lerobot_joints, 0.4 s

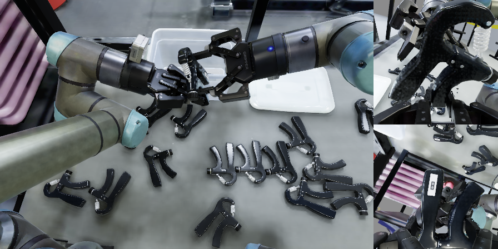R joints 79 -103 112 -71 -23 -142, 398 5 391, -2 94 -35, -93 -15 -35, 73. L joints 64 -84 126 -178 -157 -153, 379 -1 338, -15 -95 -27, -96 8 26, 25. Camera 75 1 765, 47 5 -88, 5 -100 -2
{"right_j1.pos": 78.9, "right_j2.pos": -102.5, "right_j3.pos": 111.6, "right_j4.pos": -70.9, "right_j5.pos": -23.4, "right_j6.pos": -141.8, "right_grip.pos": 84, "left_j1.pos": 64.3, "left_j2.pos": -84.2, "left_j3.pos": 126.4, "left_j4.pos": -178.1, "left_j5.pos": -157.5, "left_j6.pos": -152.8, "left_grip.pos": 28}

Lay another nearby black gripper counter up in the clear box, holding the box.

{"right_j1.pos": 79.0, "right_j2.pos": -102.5, "right_j3.pos": 111.6, "right_j4.pos": -71.0, "right_j5.pos": -23.4, "right_j6.pos": -141.7, "right_grip.pos": 79, "left_j1.pos": 64.3, "left_j2.pos": -84.2, "left_j3.pos": 126.4, "left_j4.pos": -178.4, "left_j5.pos": -157.4, "left_j6.pos": -152.9, "left_grip.pos": 0}
